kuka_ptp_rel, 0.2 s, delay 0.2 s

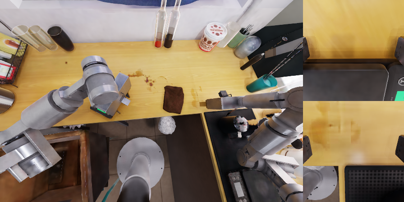R joints 121 -70 -82 -114 23 130 1, 401 -429 59, 26 1 -96, 0 -100 -1, 94. L joints -125 -109 153 -80 -24 110 51, 446 39 24, 0 0 -100, -86 51 0, 94. Camera 276 -73 556, 31 -8 -95, -9 -99 5

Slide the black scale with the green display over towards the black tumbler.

L: PTP_REL {A1 -0.05, A2 0.71, A3 -0.65, A4 -0.17, A5 0.36, A6 -0.13, A7 -0.79}
